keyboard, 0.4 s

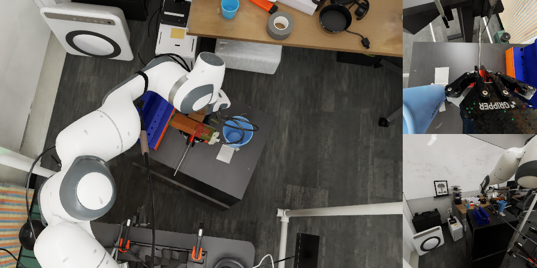R -33 1220 264, -18 86 -47, -92 3 40, 15. Camera 1257, 0 97 23, 100 0 0

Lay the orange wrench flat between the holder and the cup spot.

> f10 x15
